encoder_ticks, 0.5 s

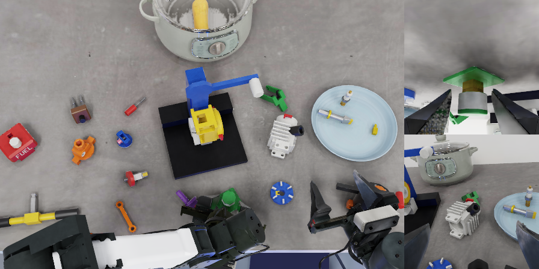R joints 4 0 1 -10 -11 6, 232 -253 131, 95 25 -21, 23 -96 -14, 88. L joints -71 109 57 -7 -35 135, 227 -55 24, 65 -22 -73, 29 96 -3, 42. Camera 2 6 878, 41 -1 -91, -2 -100 0
2093,2043,2058,1932,1920,2122,88,1242,3285,2699,1973,1649,3589,42

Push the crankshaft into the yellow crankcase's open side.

2093,2043,2058,1932,1920,2122,88,1241,3277,2697,1975,1643,3588,43
